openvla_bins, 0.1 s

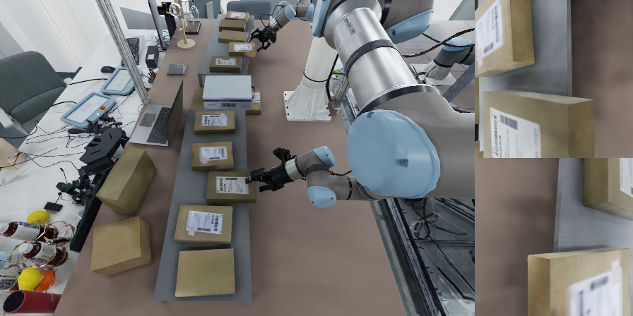R 106 -766 1502, -71 41 58, -71 -42 -57, 87. L 63 113 889, -74 37 56, 67 44 60, 88. Camera 918, 0 -58 -81

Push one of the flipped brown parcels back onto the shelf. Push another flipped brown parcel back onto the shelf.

119 128 129 128 128 128 255 122 127 127 128 129 128 255
